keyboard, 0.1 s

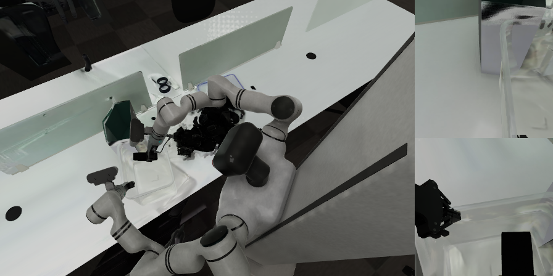R -250 874 423, -39 92 -6, -15 0 99, 34. L -345 927 312, -15 85 51, 95 -3 32, 4. Camera 1115, 0 86 50, 100 0 0

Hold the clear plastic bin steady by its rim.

R> a5 f18 s2 x34 L> x4
